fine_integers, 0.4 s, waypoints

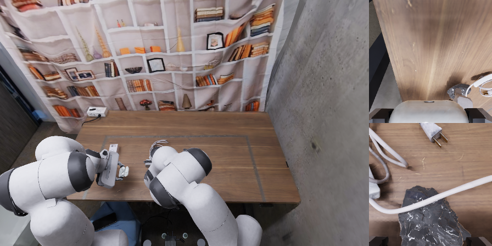R 501 58 42, 27 -2 -96, -2 -100 1, 69. L 402 274 155, 7 -71 -70, 100 9 0, 60. Camera -130 -68 1141, 67 0 -74, 0 -100 0
50113,5847,4235,30945,-355,4268,6858,40233,27422,15455,16651,18180,-6917,6048

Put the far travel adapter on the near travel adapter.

52198,6446,1943,31075,-215,4384,6981,40231,27450,15460,16652,18171,-6918,5732
